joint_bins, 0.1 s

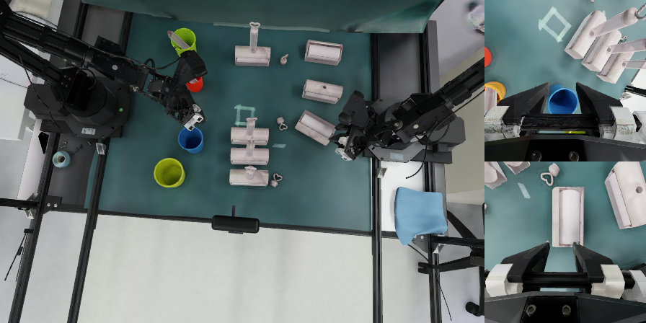R joints 42 -33 68 -39 48 93, -46 -267 81, 20 47 -86, 89 -45 -4, 35. L joints -9 -17 43 7 35 -54, -41 124 142, -2 -50 -87, -76 -56 33, 40. Camera -315 -9 901, 20 1 -98, 8 -100 1

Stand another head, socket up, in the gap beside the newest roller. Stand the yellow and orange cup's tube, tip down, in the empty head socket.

128 128 128 128 128 128 140 127 124 126 131 143 116 156
